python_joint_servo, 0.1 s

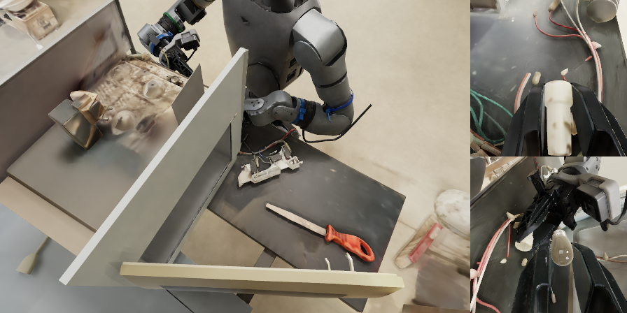R joints -6 -40 10 8 15 -82 74, 143 -88 80, -7 97 -23, 38 24 89, 16. L joints 4 34 -34 -48 -6 46 -27, 152 -32 20, 30 -83 -47, -94 -35 2, 20. Camera 392 333 581, -31 -33 -89, -74 68 1
right.servo_j([-0.109, -0.695, 0.170, 0.141, 0.255, -1.438, 1.287])
right.gripper.move(0.016)
left.servo_j([0.072, 0.589, -0.599, -0.836, -0.097, 0.795, -0.474])
left.gripper.move(0.020)

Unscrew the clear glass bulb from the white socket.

right.gripper.move(0.000)
left.servo_j([0.069, 0.590, -0.613, -0.835, -0.082, 0.812, -0.463])
left.gripper.move(0.000)
